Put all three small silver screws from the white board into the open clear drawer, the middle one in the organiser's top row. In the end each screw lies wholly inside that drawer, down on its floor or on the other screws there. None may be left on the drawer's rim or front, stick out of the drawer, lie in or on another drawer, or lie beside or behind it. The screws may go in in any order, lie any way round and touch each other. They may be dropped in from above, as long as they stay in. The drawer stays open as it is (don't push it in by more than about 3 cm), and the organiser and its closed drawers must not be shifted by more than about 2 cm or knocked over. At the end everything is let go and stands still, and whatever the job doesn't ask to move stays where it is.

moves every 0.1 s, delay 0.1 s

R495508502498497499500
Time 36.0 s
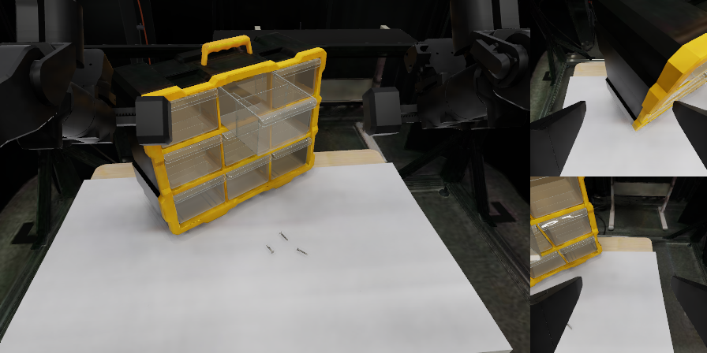C538 R556567374490564576599500513087 L445568363492564576600501509086

R481530504494488496500
R464557504489477493500
R450579498486468491500
R444590486485463491500
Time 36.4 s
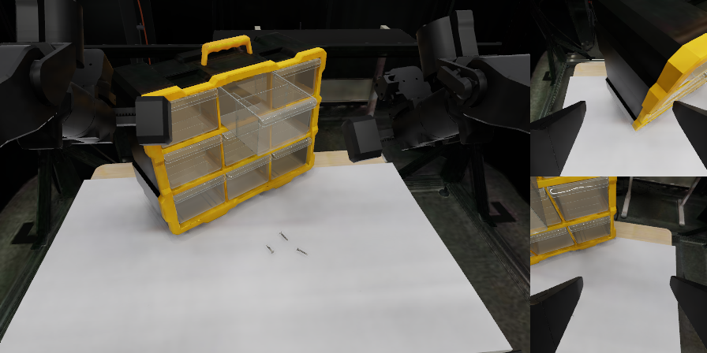C538 R547583374479573565594496534086 L445568363492564576600501509086

R446591472485462492500
R455581463487465494500
R467562464490471496500
R481538475494482498500
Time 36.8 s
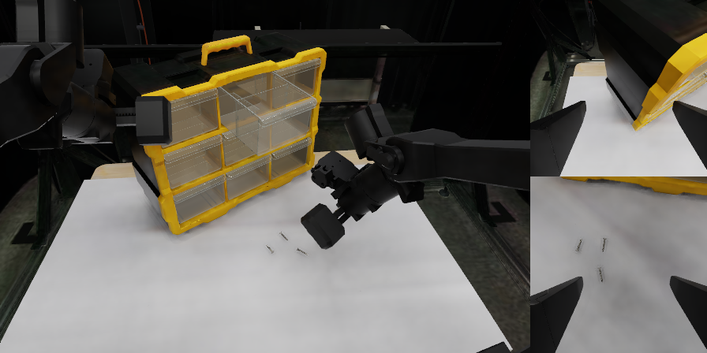C538 R527617362462586534565499576086 L445568363492564576600501509086

R493515490498493499500
R498502498
R500499500
hold
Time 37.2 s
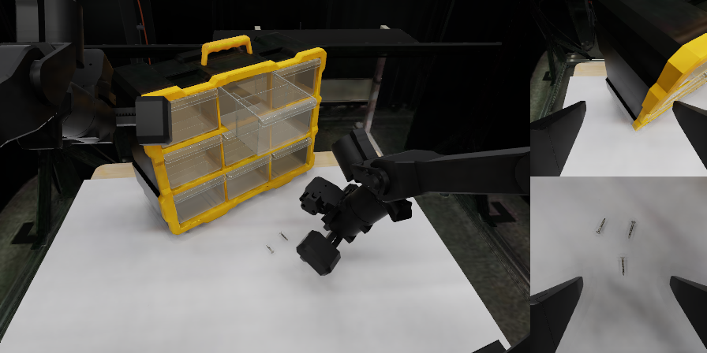C538 R524624357460588527557501582086 L445568363492564576600501509086

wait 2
R498503502500500500460
R496506503500500500460
R495508503500500500460
R495507502500500500480
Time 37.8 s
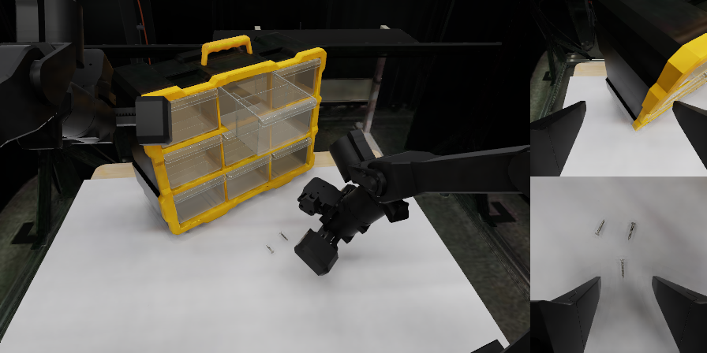C538 R523625358460588527557500582039 L445568363492564576600501509086

R495506502
R497506501
R497506501
R497505501
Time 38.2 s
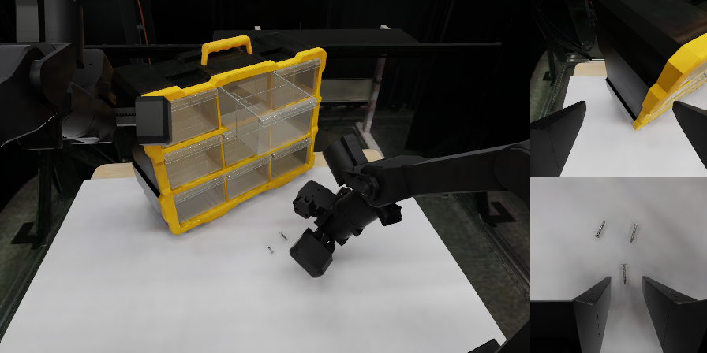C538 R522627359460588527557500582029 L445568363492564576600501509086

R498504502
R498504501
R497504502
R498504502
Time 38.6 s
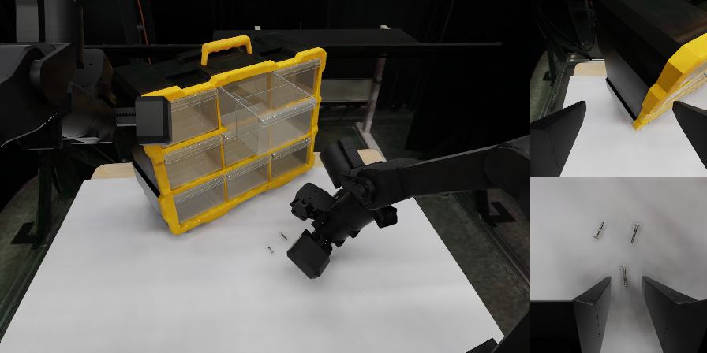C538 R521629359460588527557500582029 L445568363492564576600501509086

R498504501
R498504501
R497504501
R498503501
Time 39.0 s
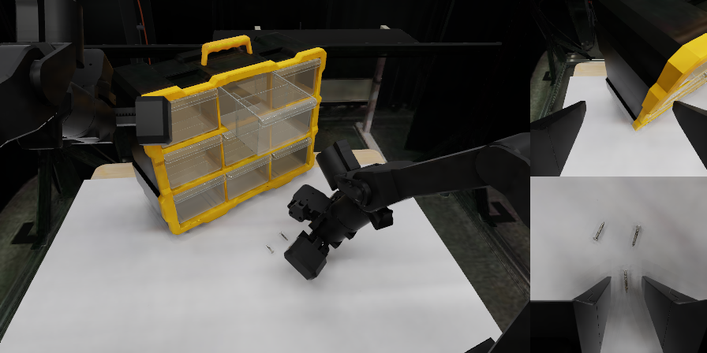C538 R520630360460588527557500582029 L445568363492564576600501509086

R499503500
R500504500
R500504500
R500504499
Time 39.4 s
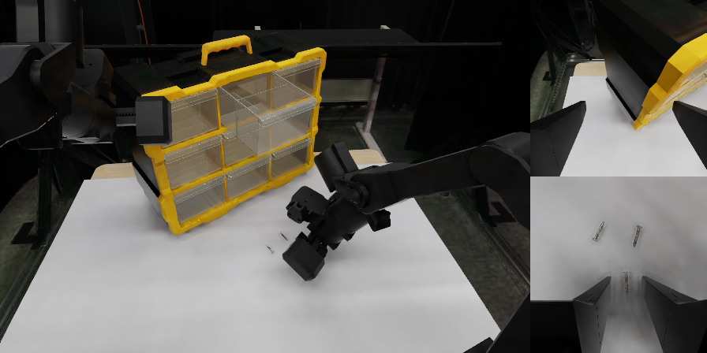C538 R519631360460588527557500582029 L445568363492564576600501509086

R501502500
hold
hold
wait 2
R500501499500500500471
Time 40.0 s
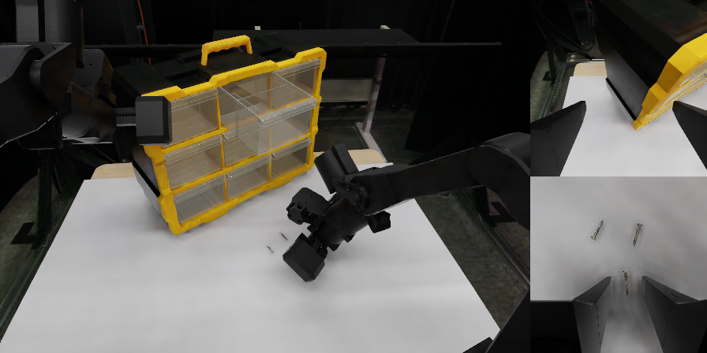C538 R519632360460588527557500582029 L445568363492564576600501509086

R500500500500500500471
R500500500500500500485
hold
hold
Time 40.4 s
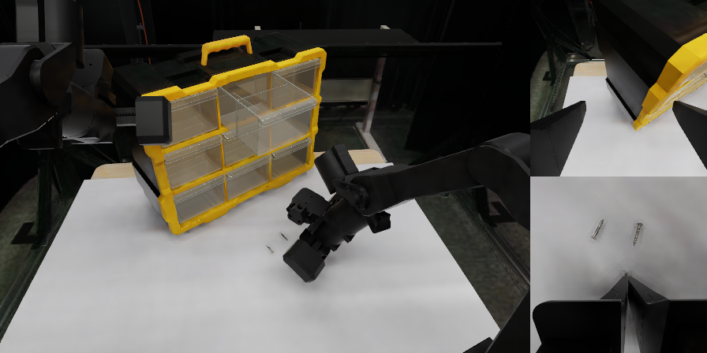C538 R519632360460588527557500582000 L445568363492564576600501509086

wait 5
R498489505502500502500
R494459516508501505500
R491417527517503509500
R492380526524504513500
R499358511527504516500
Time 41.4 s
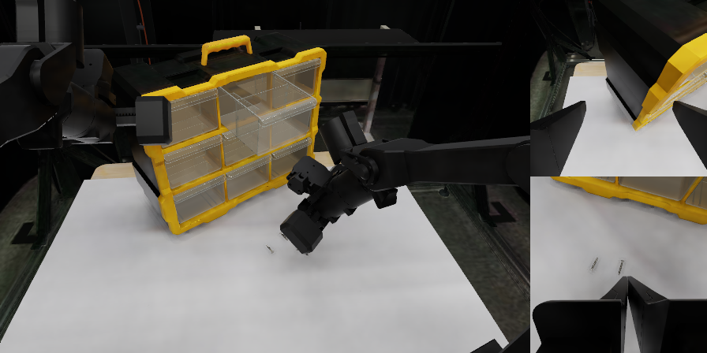C538 R517610367453578541559493581000 L445568363492564576600501509086

R508353491527504516500
R515365473525503514500
R517394465520502511500
R513435472513501507500
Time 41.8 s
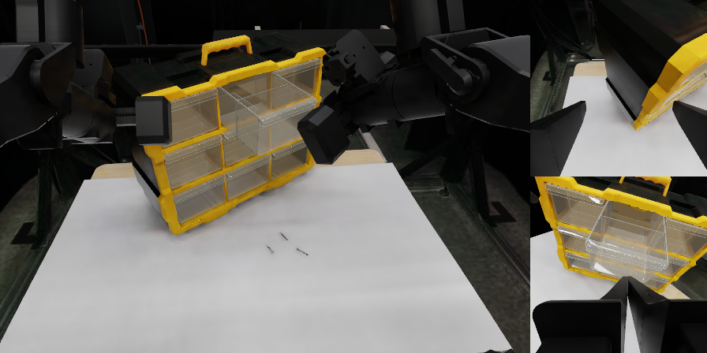C538 R520555363442548566566479573000 L445568363492564576600501509086

R505474487505501504500
R501496498
hold
hold
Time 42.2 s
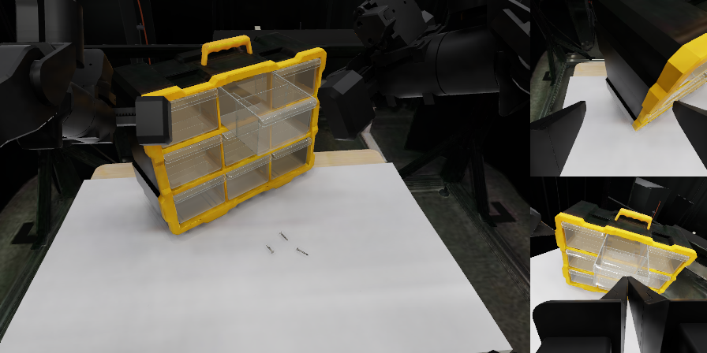C538 R522544358440540570568478570000 L445568363492564576600501509086

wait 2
R499509503498500498500
R496535512493499495500
R494570521486499492500
R495600522481499489500
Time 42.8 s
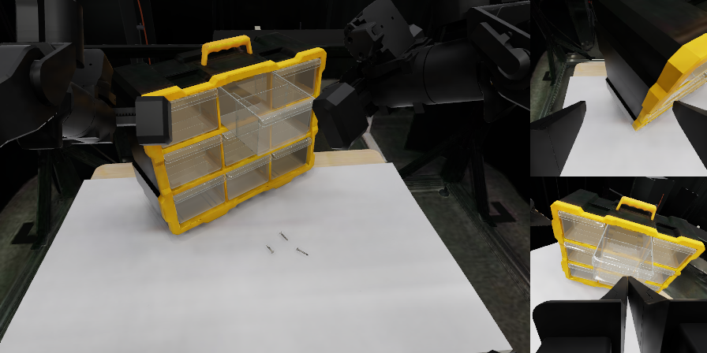C538 R521553361442546567566479572000 L445568363492564576600501509086

R499618513477498487500
R505625499475498486500
R511620484476498487500
R514604473478497489500
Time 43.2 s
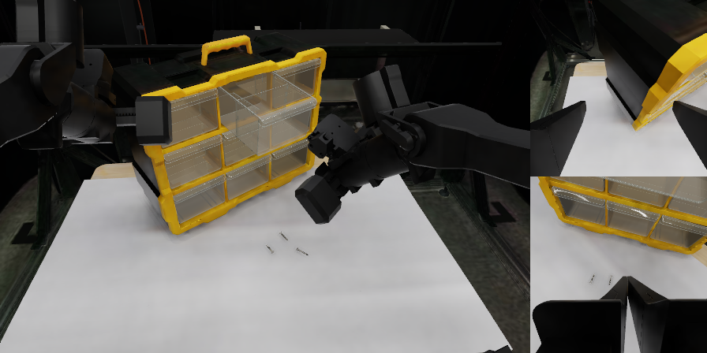C538 R522600364452575546562491578000 L445568363492564576600501509086

R514578472483497491500
R509547479489498494500
R503518491496499498500
R500503499
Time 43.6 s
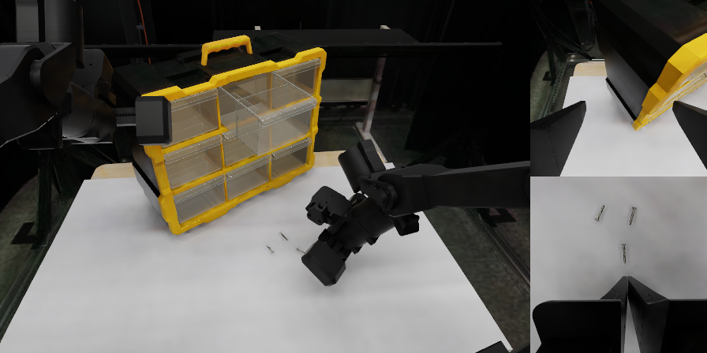C538 R527627354461588528559501581000 L445568363492564576600501509086

hold
hold
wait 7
R497501503500500500530
R494504504500500500530
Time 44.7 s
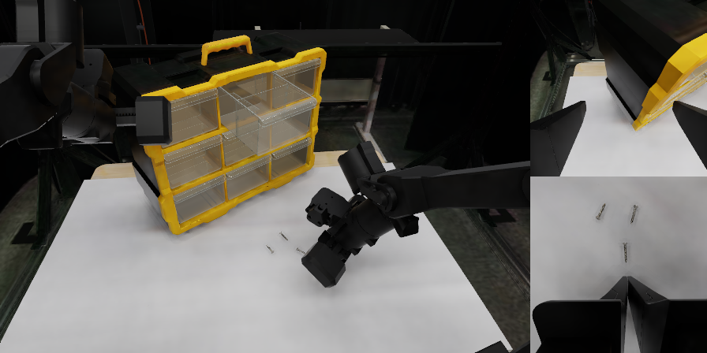C538 R527627354460587528558501581003 L445568363492564576600501509086

R492504505500500500524
R493504505
R495503505
R495503505
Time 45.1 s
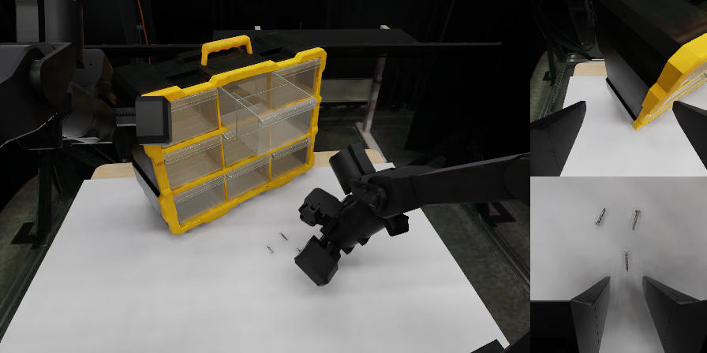C538 R524629356460588528558501581031 L445568363492564576600501509086

R495503504
R496503503
R497502503
R497502503
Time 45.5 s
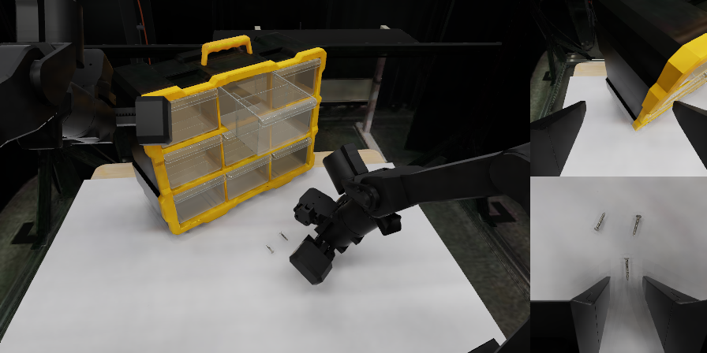C538 R522630357460588528558501581031 L445568363492564576600501509086

R496502504
R496502503
R497502503
R497502503
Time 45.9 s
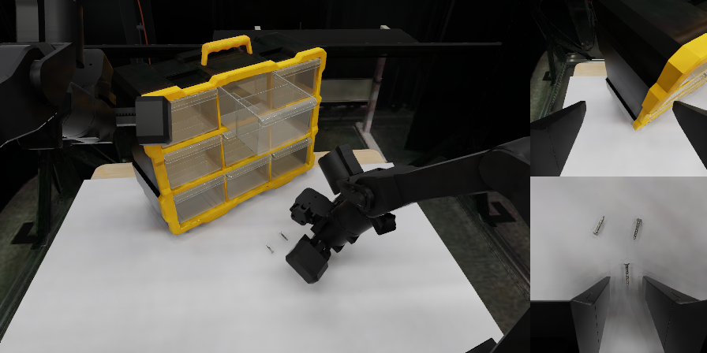C538 R521631359460588528558501581031 L445568363492564576600501509086

R497502502
R497502502
R498501502
R499502501
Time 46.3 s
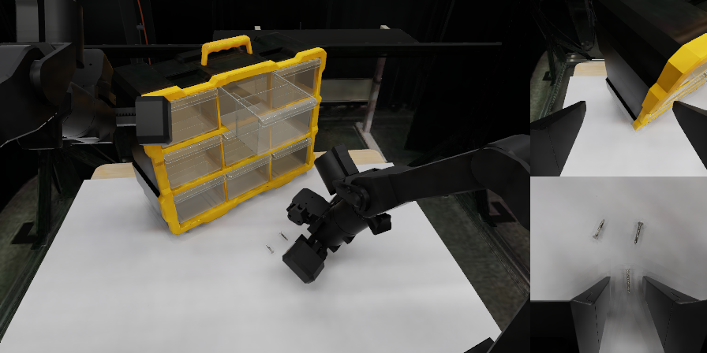C538 R519632359460588528558501581031 L445568363492564576600501509086

R500503501
R500504500
R500503500
R500502499
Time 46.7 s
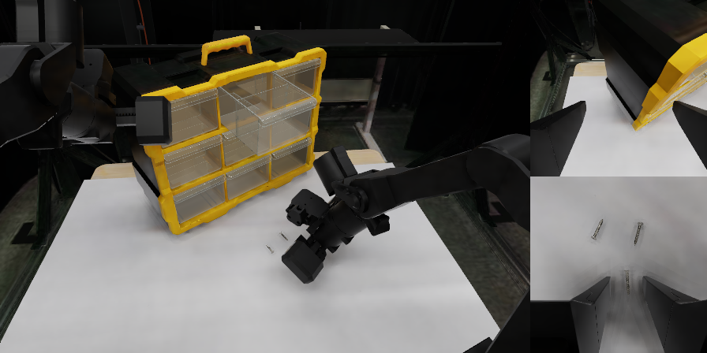C538 R519633360460587528558501581031 L445568363492564576600501509086

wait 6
R501502500
R501503500
R500502500
hold
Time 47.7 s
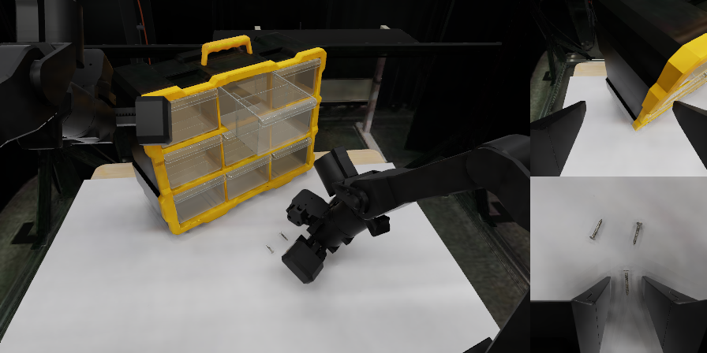C538 R519633360460587528558500581030 L445568363492564576600501509086

hold
R500502499
R500502499
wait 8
R500502499500500500470
R500502499500500500470
R500500500499500500484
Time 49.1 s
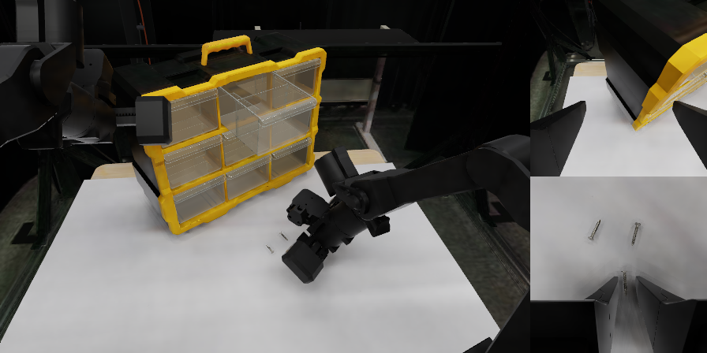C538 R519633360460587529559500581009 L445568363492564576600501509086

hold
hold
hold
hold
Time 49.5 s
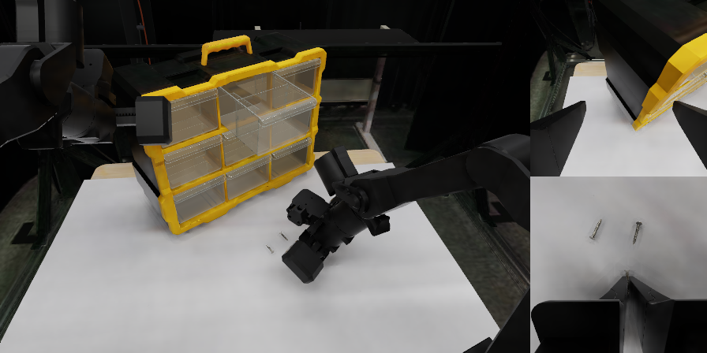C538 R519633360460587528559501581000 L445568363492564576600501509086

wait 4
R498489505503501501500
R494460517510502506500
R491418528519503511500
R492381529526503516500
R498359515530503518500
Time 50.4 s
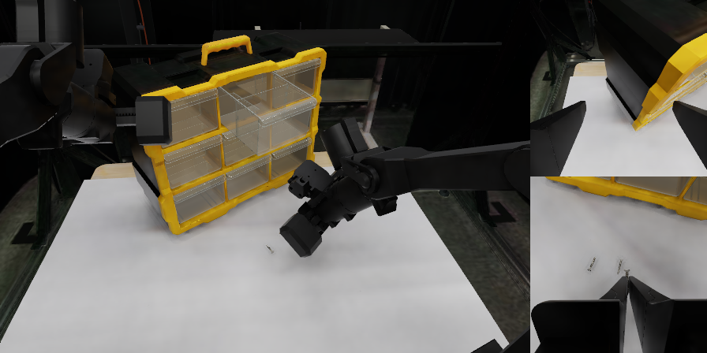C538 R517612367453577543561494579000 L445568363492564576600501509086

R506353495531503518500
R513364477529502517500
R515392469523501513500
R512433475515501508500
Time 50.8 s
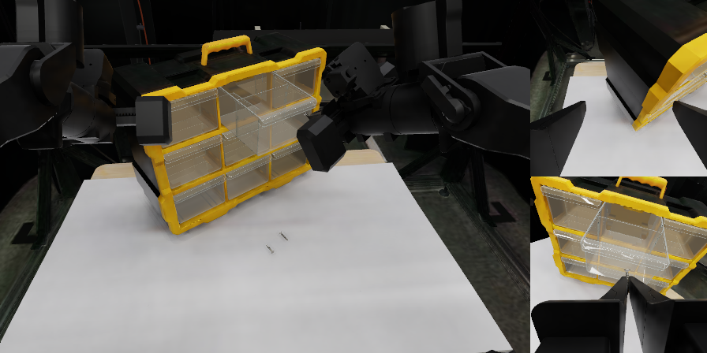C538 R519558365440541569567480571000 L445568363492564576600501509086

R505473487506500503500
R501494496
hold
hold
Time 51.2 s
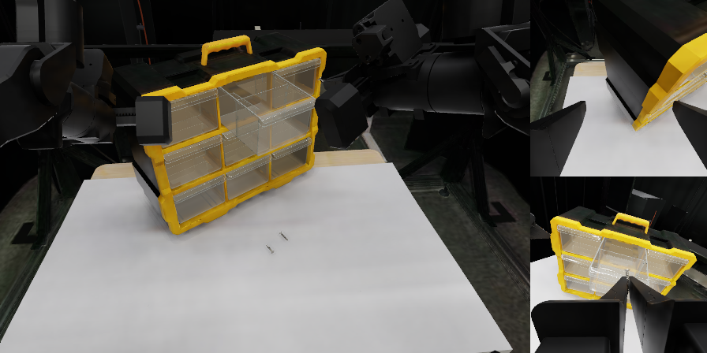C538 R522546361438532572569477569000 L445568363492564576600501509086

R500498499
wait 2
R499499503499500500500
R495500510496500500500
R489504520490501499500
R484508529486501498500
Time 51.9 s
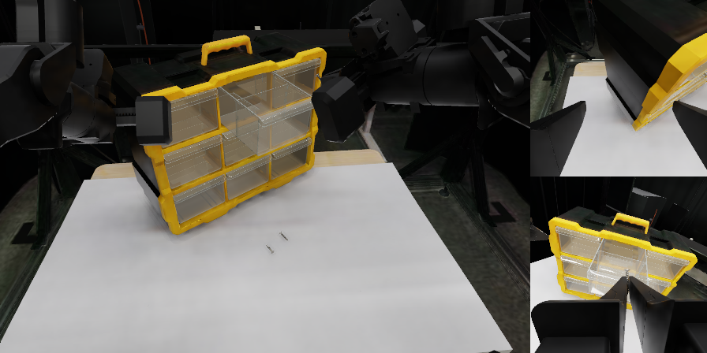C538 R520546363438535571569480570000 L445568363492564576600501509086

R481512534483501498500
R480518536483502497500
R479521534483502497500
R481522530485502497500
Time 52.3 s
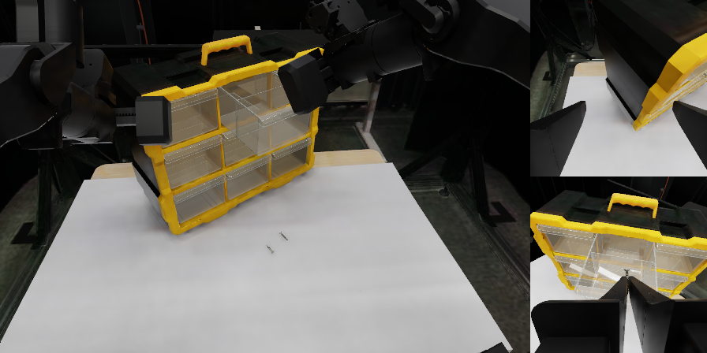C538 R512552376442553562569493572001 L445568363492564576600501509086

R485519523488501498500
R491513514492501498500
R496506505497500499500
hold
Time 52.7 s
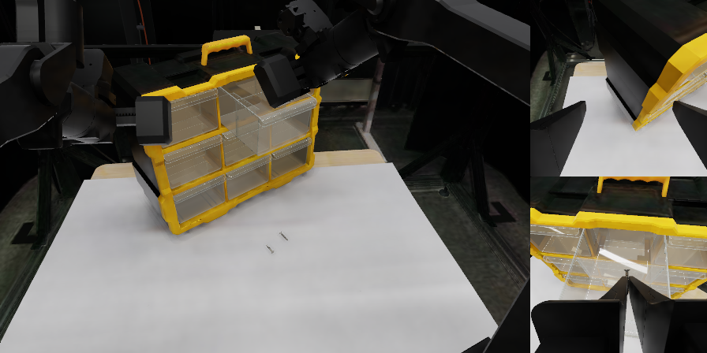C538 R507558384445563554571500571001 L445568363492564576600501509086

hold
hold
hold
R500498500500500500530
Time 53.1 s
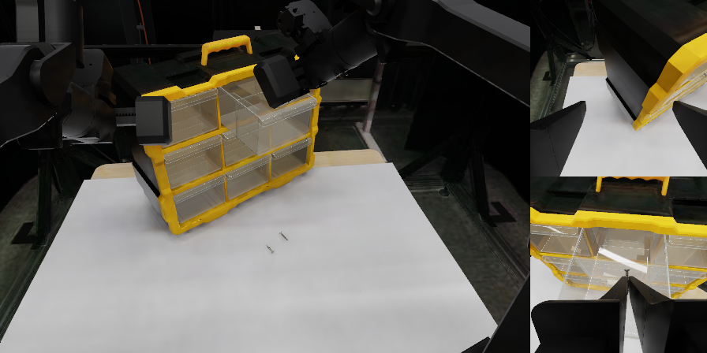C538 R507559384445563554571501571000 L445568363492564576600501509086

R500495500500500500530
R500496500500500500522
hold
hold
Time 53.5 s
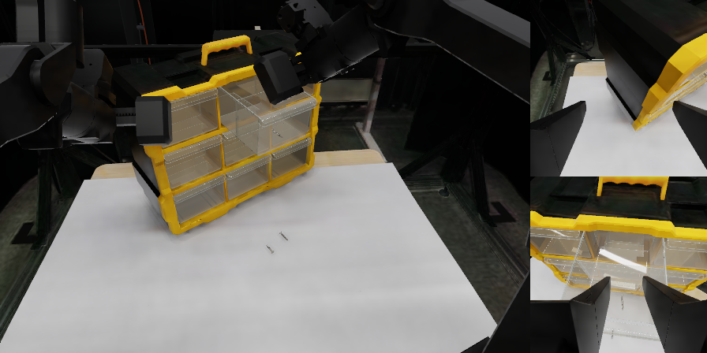C538 R507557384445563554571500571030 L445568363492564576600501509086

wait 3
R501499498
R504496491502501502500
R509495481503502503500
R513493473505503505500
